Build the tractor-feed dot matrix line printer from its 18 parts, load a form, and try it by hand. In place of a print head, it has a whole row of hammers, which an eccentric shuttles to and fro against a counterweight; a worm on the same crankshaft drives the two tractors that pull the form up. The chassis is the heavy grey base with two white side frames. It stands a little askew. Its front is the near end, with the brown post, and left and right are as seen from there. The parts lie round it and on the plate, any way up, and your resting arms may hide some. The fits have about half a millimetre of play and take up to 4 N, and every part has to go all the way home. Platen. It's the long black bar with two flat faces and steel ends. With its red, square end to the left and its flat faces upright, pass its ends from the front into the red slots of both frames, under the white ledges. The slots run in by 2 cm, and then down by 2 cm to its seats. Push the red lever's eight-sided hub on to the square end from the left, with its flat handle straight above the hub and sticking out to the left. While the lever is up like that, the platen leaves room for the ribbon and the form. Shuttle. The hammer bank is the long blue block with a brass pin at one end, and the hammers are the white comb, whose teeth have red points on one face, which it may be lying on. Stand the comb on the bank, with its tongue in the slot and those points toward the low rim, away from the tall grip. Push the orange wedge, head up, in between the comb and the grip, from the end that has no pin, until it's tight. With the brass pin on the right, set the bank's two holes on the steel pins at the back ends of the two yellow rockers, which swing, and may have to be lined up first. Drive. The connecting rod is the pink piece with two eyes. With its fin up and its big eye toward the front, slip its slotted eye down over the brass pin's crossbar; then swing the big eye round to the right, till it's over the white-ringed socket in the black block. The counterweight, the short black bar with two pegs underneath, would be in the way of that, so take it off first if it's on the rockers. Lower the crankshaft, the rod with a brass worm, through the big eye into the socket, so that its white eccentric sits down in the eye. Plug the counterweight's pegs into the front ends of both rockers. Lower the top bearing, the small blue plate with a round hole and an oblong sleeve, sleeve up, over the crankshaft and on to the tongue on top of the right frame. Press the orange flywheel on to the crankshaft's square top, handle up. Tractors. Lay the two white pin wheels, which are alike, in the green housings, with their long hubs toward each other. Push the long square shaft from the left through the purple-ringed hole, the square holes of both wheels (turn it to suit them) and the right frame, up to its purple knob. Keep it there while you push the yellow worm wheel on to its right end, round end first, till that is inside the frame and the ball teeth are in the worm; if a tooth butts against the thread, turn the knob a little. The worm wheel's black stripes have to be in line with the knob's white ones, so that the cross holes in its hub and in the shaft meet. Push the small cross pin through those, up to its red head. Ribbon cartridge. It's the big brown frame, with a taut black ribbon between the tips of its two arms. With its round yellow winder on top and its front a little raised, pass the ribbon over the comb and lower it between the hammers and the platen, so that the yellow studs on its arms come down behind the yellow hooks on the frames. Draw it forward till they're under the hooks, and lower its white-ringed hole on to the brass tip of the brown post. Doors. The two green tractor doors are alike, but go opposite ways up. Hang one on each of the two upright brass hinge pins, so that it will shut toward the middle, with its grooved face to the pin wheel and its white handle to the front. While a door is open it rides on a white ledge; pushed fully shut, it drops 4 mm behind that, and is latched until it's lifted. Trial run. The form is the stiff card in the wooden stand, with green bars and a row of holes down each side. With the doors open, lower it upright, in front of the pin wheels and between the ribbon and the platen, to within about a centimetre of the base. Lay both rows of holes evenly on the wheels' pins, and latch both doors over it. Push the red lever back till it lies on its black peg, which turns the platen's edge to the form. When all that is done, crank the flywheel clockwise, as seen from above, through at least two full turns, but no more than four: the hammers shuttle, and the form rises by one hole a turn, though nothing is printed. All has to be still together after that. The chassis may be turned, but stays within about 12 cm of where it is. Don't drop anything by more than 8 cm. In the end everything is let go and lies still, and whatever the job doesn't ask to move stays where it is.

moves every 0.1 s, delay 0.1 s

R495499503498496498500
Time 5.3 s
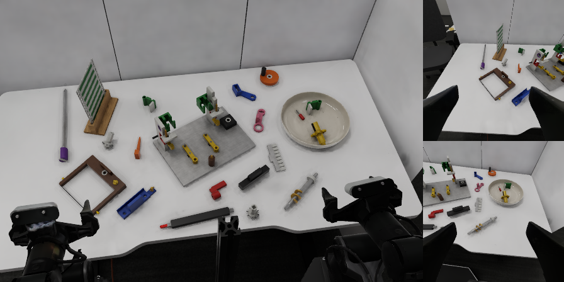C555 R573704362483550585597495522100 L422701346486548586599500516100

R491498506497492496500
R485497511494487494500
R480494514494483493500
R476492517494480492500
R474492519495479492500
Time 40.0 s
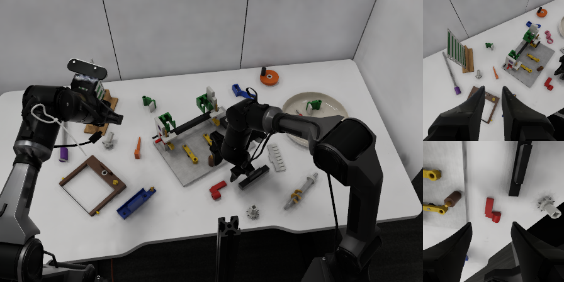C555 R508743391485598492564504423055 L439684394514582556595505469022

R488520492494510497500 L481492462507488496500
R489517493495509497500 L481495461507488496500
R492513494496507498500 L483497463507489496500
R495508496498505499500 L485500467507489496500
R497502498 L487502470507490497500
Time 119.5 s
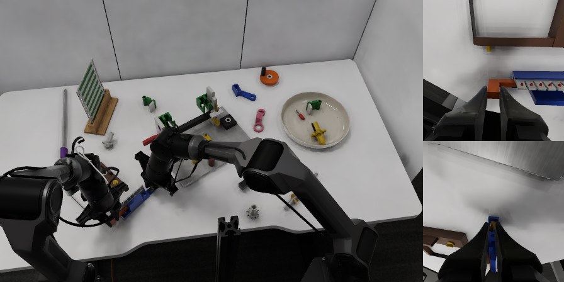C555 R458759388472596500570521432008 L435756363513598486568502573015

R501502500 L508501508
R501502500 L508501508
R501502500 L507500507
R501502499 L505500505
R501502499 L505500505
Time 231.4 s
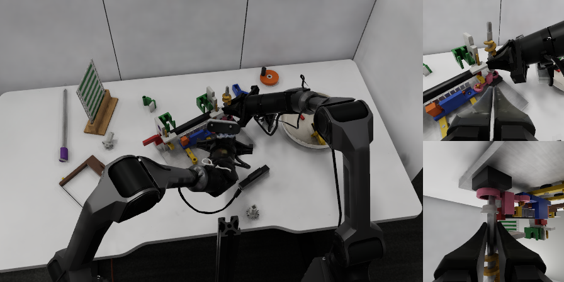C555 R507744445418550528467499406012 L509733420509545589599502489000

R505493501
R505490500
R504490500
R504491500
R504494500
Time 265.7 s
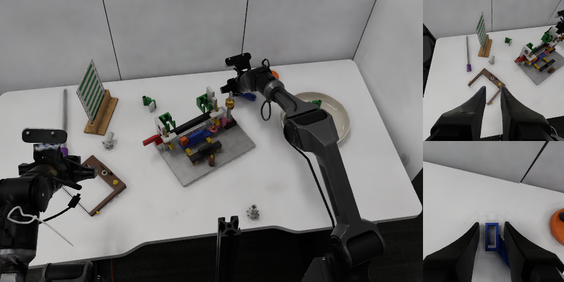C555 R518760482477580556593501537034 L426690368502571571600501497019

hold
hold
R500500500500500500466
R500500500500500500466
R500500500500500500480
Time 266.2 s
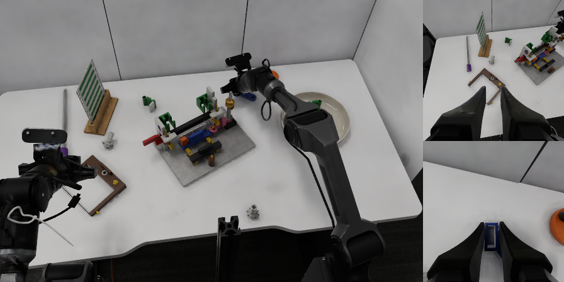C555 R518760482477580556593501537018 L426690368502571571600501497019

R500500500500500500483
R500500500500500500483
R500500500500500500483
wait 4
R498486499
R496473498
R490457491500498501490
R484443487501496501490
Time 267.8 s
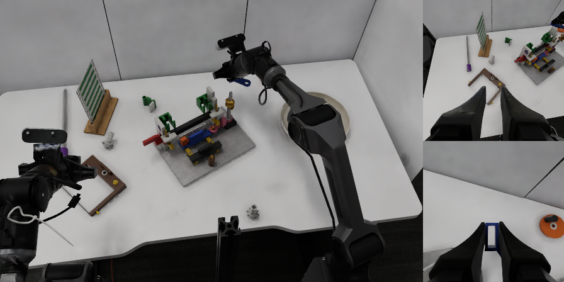C555 R511735475472579555591502542017 L426690368502571571600501497019

R472454454498491501490
R475458452499491501490
R476461450499491502490
R483478463499493501490
R490494477499496501490
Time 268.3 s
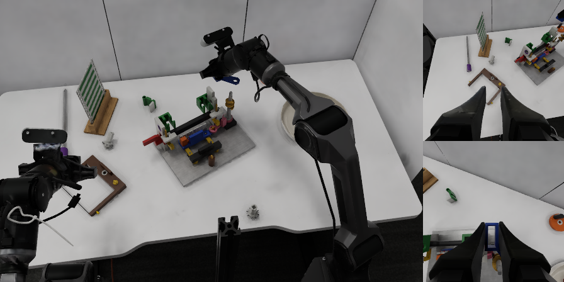C555 R499715456464579550584505553017 L426690368502571571600501497019

R495505487
R496508491
R495505493501498501490
R494501493
R494498495
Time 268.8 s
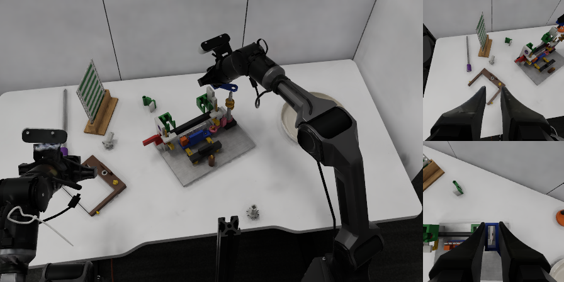C555 R499717451463580547583506555017 L426690368502571571600501497019

R494496497
R494495497
R495495497
R495495498
R495495498
R496496498
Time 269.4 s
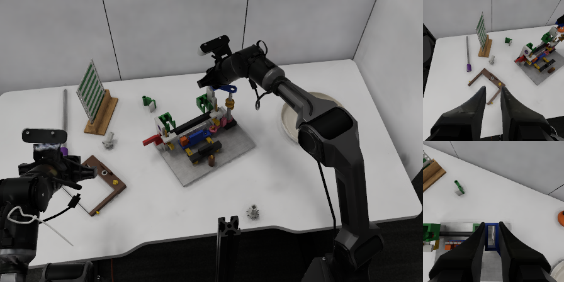C555 R498717450462580547583506556017 L426690368502571571600501497019

R498498498
hold
hold
hold
hold
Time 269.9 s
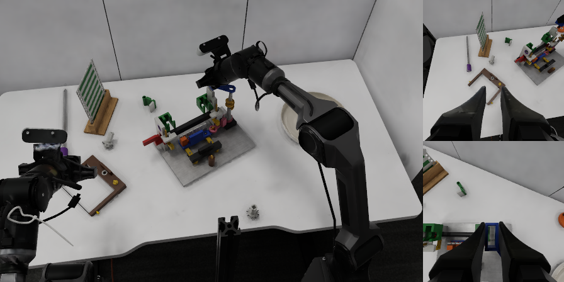C555 R497717450461579548582506557017 L426690368502571571600501497019

R501504502
R502507504
R503507504
R503506503
R502506502
R502505502
R502505502
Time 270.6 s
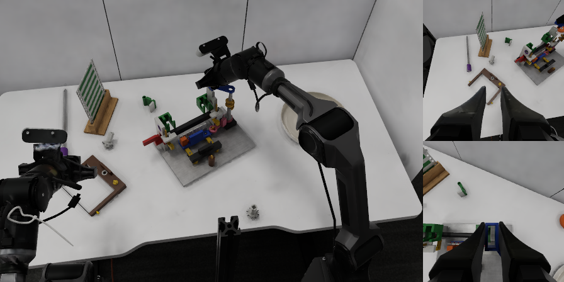C555 R496717450460578548582506557017 L426690368502571571600501497019

R502508502
R502510502
R502510502
R502510501
R501507501
R501504501
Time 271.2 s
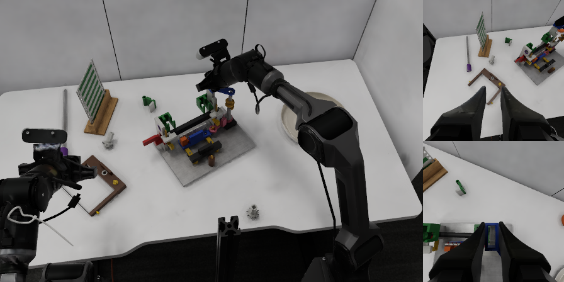C555 R497720450461579548582506557017 L426690368502571571600501497019

R501502501
R501502501
R502502501
R502502501
R500501501
R497500500
R496500500499500499490
R497498500
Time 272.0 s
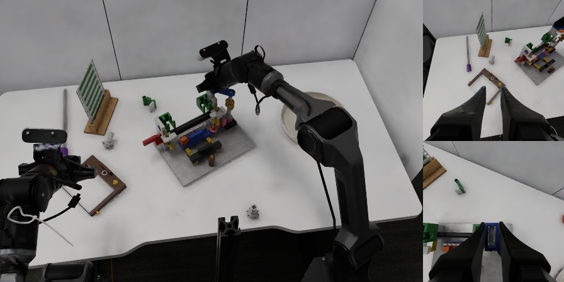C555 R497721450461579547582506557017 L426690368502571571600501497019

R497497500499501498490
R498497500
R498497499
R498497498
R498497498
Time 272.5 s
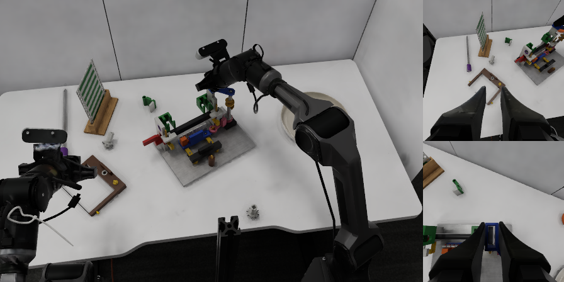C555 R497721451462580547583506556017 L426690368502571571600501497019

R498497498
R498497498
R498498498
R499499499
hold
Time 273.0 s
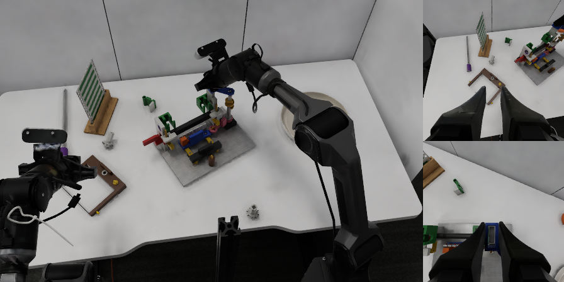C555 R496721451463580547583505556017 L426690368502571571600501497019

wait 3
R500500500500500499490
R500501499499500497490
R499501499499500497490
R499501499499500496490
hold
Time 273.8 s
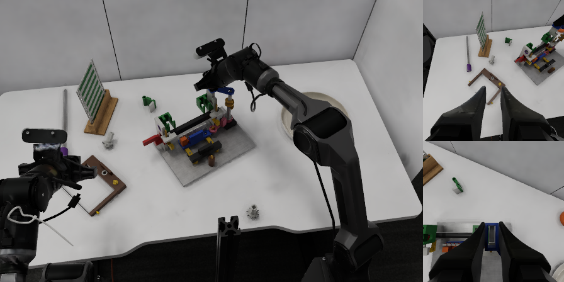C555 R496721451465581547583503556017 L426690368502571571600501497019

hold
R500503500
R500505499
R500507500
R500508500
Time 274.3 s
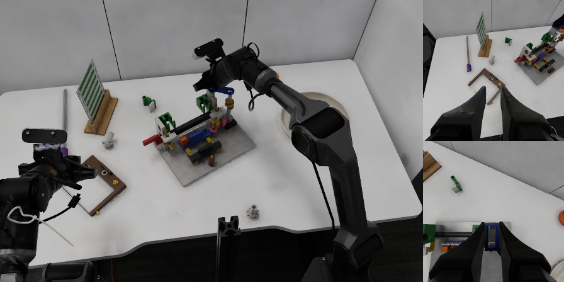C555 R496721451467582546583502556017 L426690368502571571600501497019

R500507500
R500506500
R500505500
R500504500
R500504500
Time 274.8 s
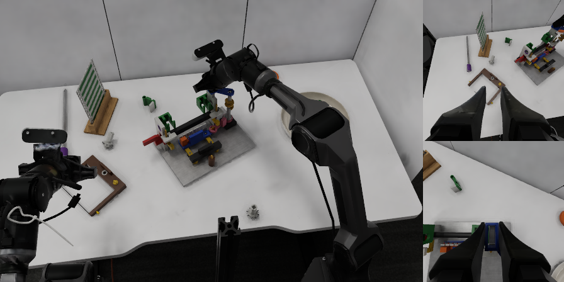C555 R496722451467582547583502556017 L426690368502571571600501497019

R500504499
R500503499
R500503499
R500502499
hold
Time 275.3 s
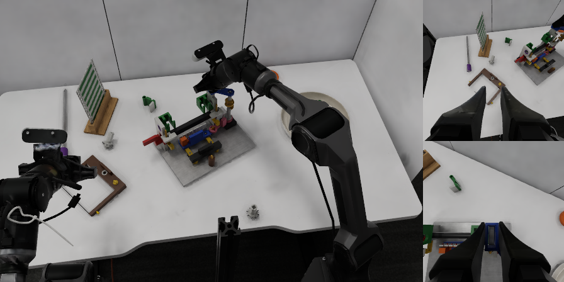C555 R496723451467582547583501556017 L426690368502571571600501497019

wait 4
R500504499
R500508499
R502510500
R503511500499500499490
R504510500
R504511500498501499490
R504513499497501499490
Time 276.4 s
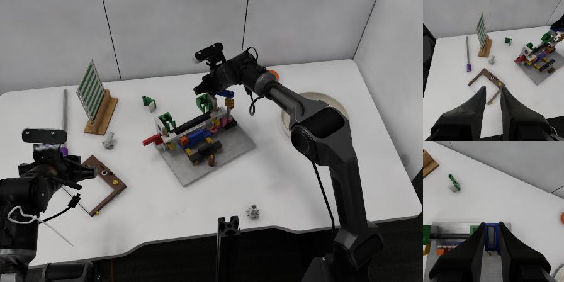C555 R496725451466581548583502556017 L426690368502571571600501497019

R504513499497501498490
R504511499
R504510499
R504509499
R503509499
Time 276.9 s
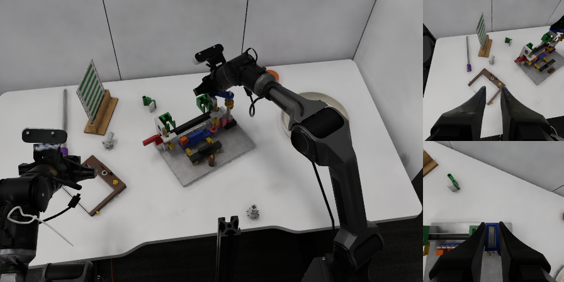C555 R496726451466582547583502555017 L426690368502571571600501497019

R503508499
R503508499
R503507499
R502506499
R501505499
R501505499
R501505499
R501504499
R501504499
R501504499
R501503499
R501503499
R500503499
R500503499
R500503499
R501503499
R501502499
R500502499
hold
hold
R501502500
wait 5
R499503498500499499490
R498504497500499498490
R499504497
R500505497
R502504499
R503504500500500500490
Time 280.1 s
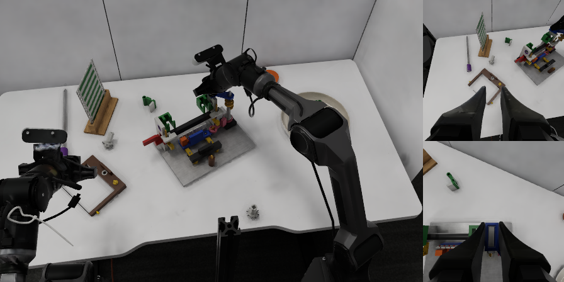C555 R496726451467582547583502555017 L426690368502571571600501497019

R503503499
R502503499501500502490
R501503498
R501502499
R500503498499499499490
R498504497
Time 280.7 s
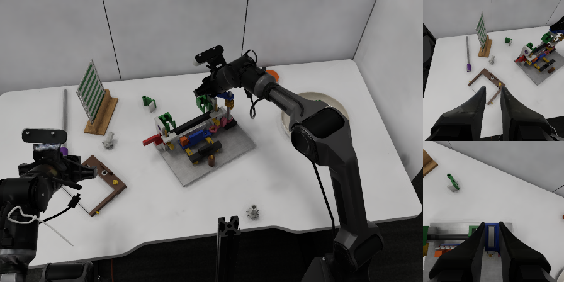C555 R496726451466581548583502555017 L426690368502571571600501497019

R499503497
R499503497
R500503498
R501503498
R501503498
R500503498
R501503498
R501504498
R500503498
R501503498
R501503498
R501503498
R501503498
R500502499 L497503513500499501500
R500500499500500500490 L495506525501499503500
R500500499500500500514 L493510537502499504500
R500501499500500500509 L492513543503499505500
R500500499500500500506 L492515542502499504500
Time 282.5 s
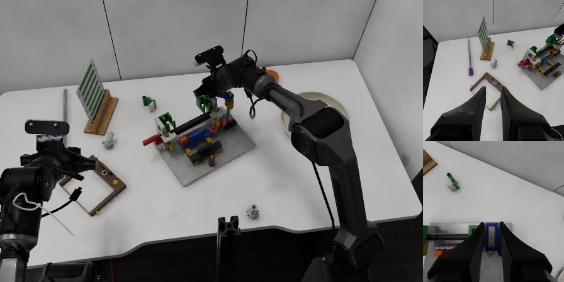C555 R496727451466581547583502556023 L425691375499570571600504498019

R502488496 L492517541502499504514
R505482492 L493520541502500504514
R508477489 L492521540502500505508
R514471488 L492524539502501505500
R519464488501501501500 L493526538502501505500
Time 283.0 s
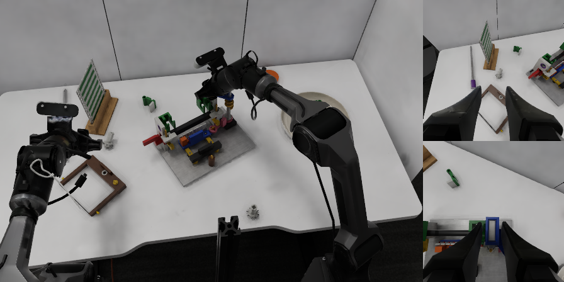C555 R498727449468583546583502555026 L422698392495568573599510497032

R520457490503502502500 L494527537502501505500
R522448492506503505500 L494529534502502505500
R524439495510503507500 L495530533503503504500
R524433496512503508500 L496532532503503503500
R515441500512502507500 L497523521502502502500
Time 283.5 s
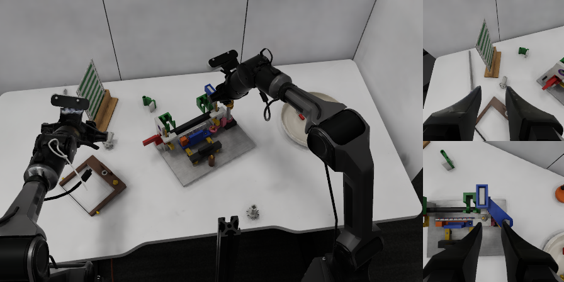C555 R507724441473587540585502553026 L421709405493567574599516495032

R515444498511502507500 L498524519502502501500
R519444494511503507500 L499529520501503502500
R525441490511503507500 L499536523501504502500
R517446495511502507500 L499527516501503501500
R518447493511502507500 L500527513502503500500
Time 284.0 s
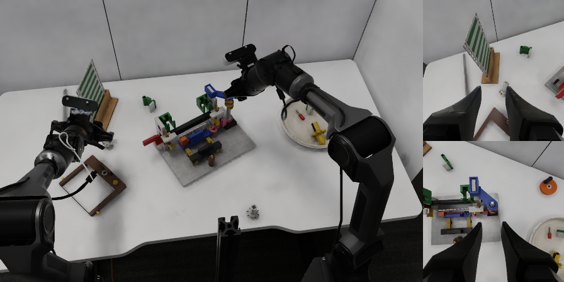C555 R518712435473586544587502550026 L421721415495565575598519490032

R521448489511503506500 L501531514502504500500
R526446485512503506500 L502538516502505499500
R518451492512502506500 L502529510501504499500
R519453490512503506500 L503528507501504498500
R522453486512503506500 L504530507501504498500
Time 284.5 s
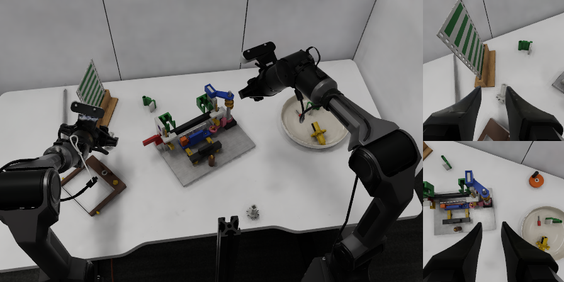C555 R527704428474585546588502547026 L422733421499564577597520484032

R527452480512503506500 L505536507501505498500
R518455488511503506500 L504527504501503498500
R518458486512502506500 L503522502501503499500
R521460481512503506500 L503520501501503499500
R526459476512503506500 L503523500501503499500
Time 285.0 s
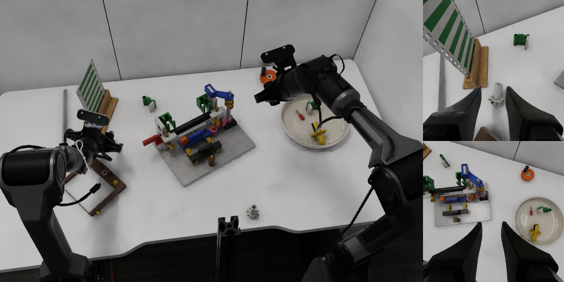C555 R535699421474584548590502544026 L424742424505563578596517480032

R518461484512502506500 L502518499
R518464483512502505500 L501511498
R520466479512503505500 L499505498
R525466472512504505500 L499504497
R518467482512503505500 L498504497
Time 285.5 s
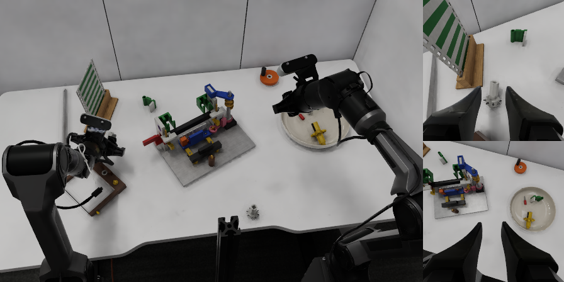C555 R544695411475582551591502541026 L425747424508562578596517477032

R517471481512503505500 L498504497
R519474477512503505500 L498503497
R523475470512503505500 L499502498
R516474479512502504500
R514477480512502504500
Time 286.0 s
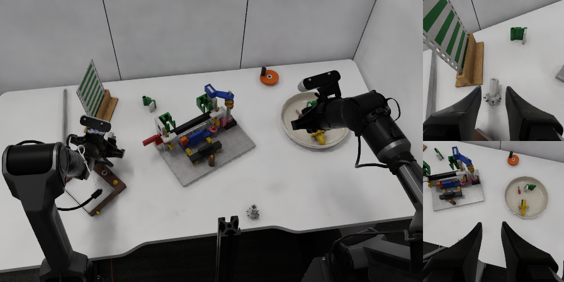C555 R554693398477581554593503536026 L425748423508562578596517477032

R514480481513503504500
R515481480512503504500
R513480483512503504500
R509479489512502504500
R506479492512501504500
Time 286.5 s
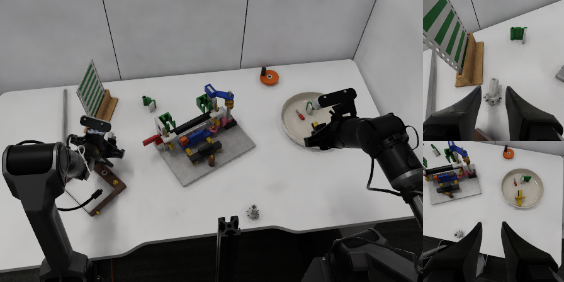C555 R560695389479580556595502533026 L425748423508562578596517477032

R505480493512501504500
R504480494512501503500
R504480495512501503500
R504480496511501503500
R504479497511501503500
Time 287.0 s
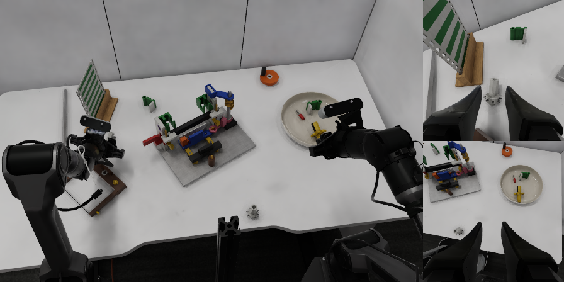C555 R562696385478579557595503532026 L425748423508562578596517477032

R504479497512501503500
R502479498512501503500
R501479500512500503500
R500478502511500504500
R499477503511500503500
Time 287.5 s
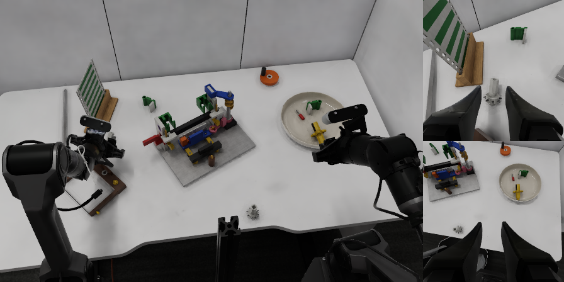C555 R564696382479578559595503530026 L425748423508562578596517477032

R499477504511500503500
R499476504511500503500
R500476504511500503500
R500478505511500502500
R499483505508500502500
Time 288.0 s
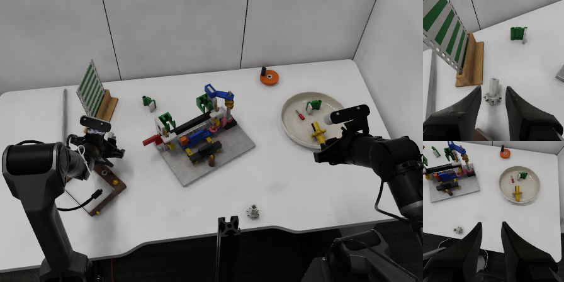C555 R564695381478577560595503531026 L425748423508562578596517477032

R499489504505500501500
R499494502
R500498501
hold
hold
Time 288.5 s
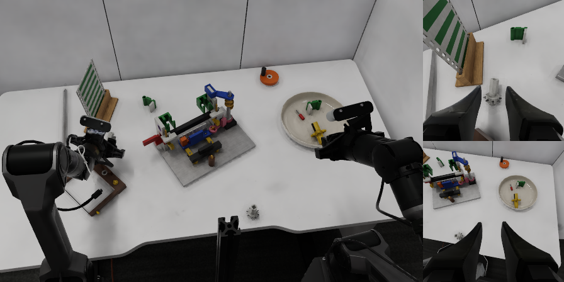C555 R563691383477572565595503531026 L425748423508562578596517477032

hold
L500505507501500499500
L500509513502500498500
L500507513503500498500
L501503514503501498500
L503502514503501499500
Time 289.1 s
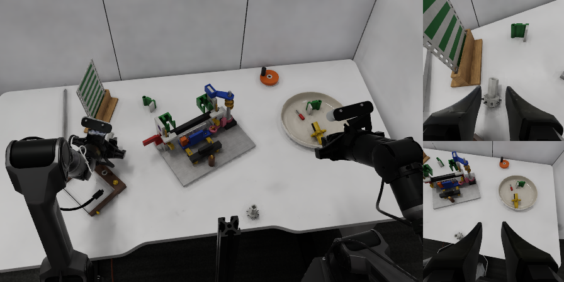C555 R563691383477572565595503531026 L425752425509562578596515477032

L503502514
L503501511
L502500510
L503500510
L503501511
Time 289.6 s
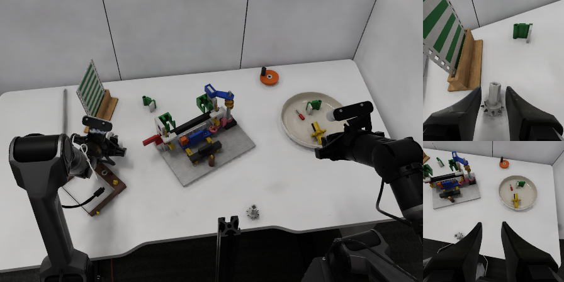C555 R563691383477572565595503531026 L425754428509561578596515478032

L504501511
L504500509
L503498507
L503497505
L503496505
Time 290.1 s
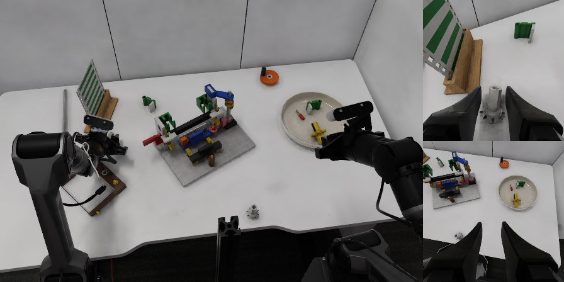C555 R563691383477572565595503531026 L425756431509561578597514478032

L503496504
L503496504
L502497503
L501498502
L501499501
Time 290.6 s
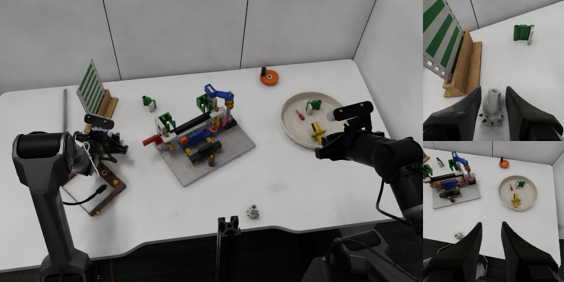C555 R563691383477572565595503531026 L425755431509560579596515478032

hold
hold
hold
hold
L500500500500500500467
L500500500500500500467
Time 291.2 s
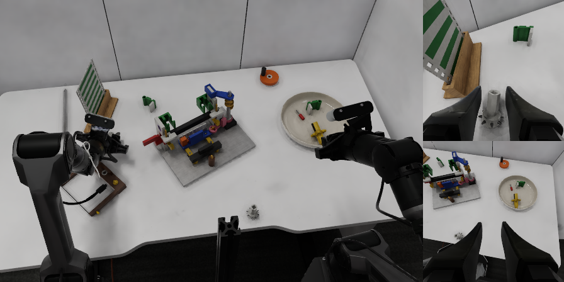C555 R563691383477572565595503531026 L426755432509560579596515477025

L500500500500500500482
L500501500500500500484
L500500500500500500484
L500500500500500500484
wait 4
L501488500
L503476500500501499490
L506459501499502499490
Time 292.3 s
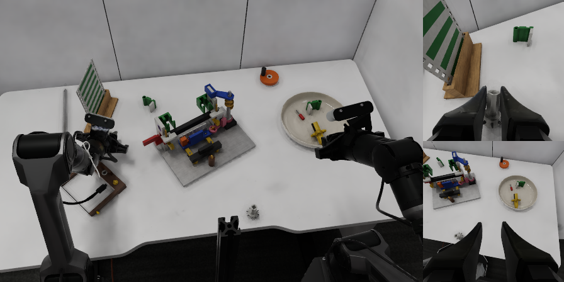C555 R563691383477572565595503531026 L426753432509560579596515478017

L509448502499504499490
L515450506496505506490
L519457509494506513490
L523468511494507519490
L523475512494506522490
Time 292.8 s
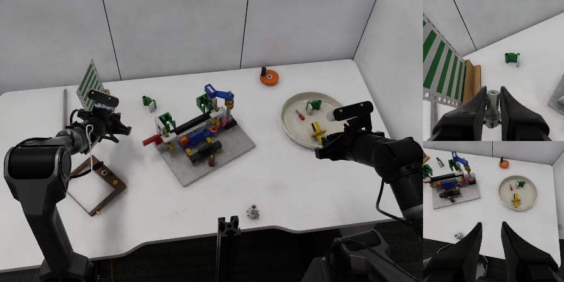C555 R563691383477572565595503531026 L432735436511563577593520470017

L526479511495506523490
L528479510495506523490
L530480507495506522490
L531483504494505522490
L521489501495502516490
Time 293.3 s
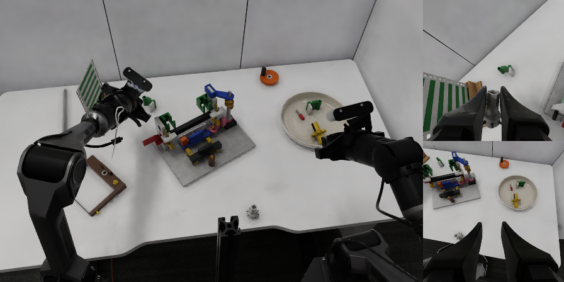C555 R563691383477572565595503531026 L446725441500568573579545458016

L521489498496502515490
L524487496496503516490
L520488496497503515490
L523486493497503516490
L524485490497503517490
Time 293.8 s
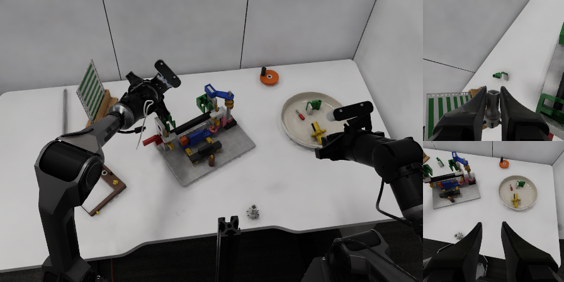C555 R563691383477572565595503531026 L458720441492571570567556452016

L521487491497502515490
L523489487497502515490
L525490484497501516490
L521492485497501514490
L514504487498500512490
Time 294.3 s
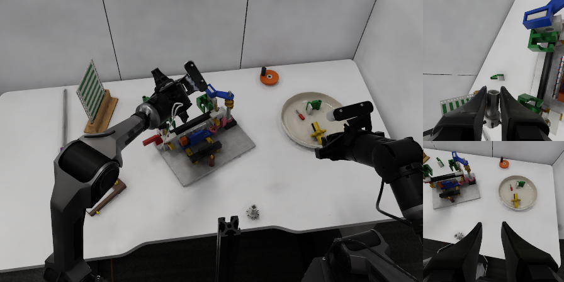C555 R563691383477572565595503531026 L472716437482571568552566445016

L507515490499499509490
L504520493500498508490
L502520493500498506490
L498517495500498504490
L495513497500498503490
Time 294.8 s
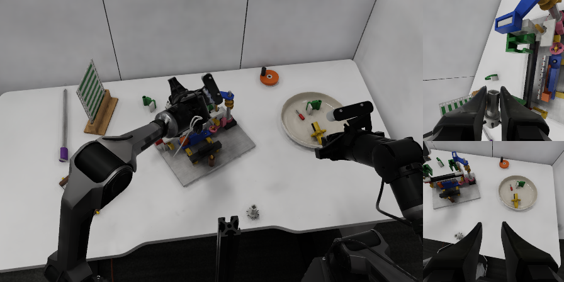C555 R563691383477572565595503531026 L478721433477570568544569443016

L494511498
L495509499
L496509499
L497509499
L497509499
